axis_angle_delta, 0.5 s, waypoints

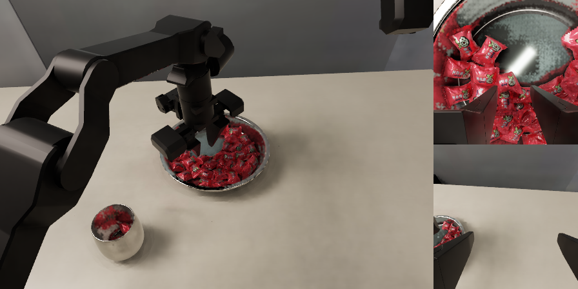R 351 -286 309, 78 0 -63, -1 -100 -1, 86. L 422 8 45, 8 -5 -100, 58 -81 8, 34. Camera 0 16 464, 71 -6 -70, -11 -99 -3

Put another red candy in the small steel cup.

right position: 0.0 0.0 0.0
left position: 0.4 -0.2 -2.7; rotation: 0.94 0.24 0.26 0.2; gripper: 3.4
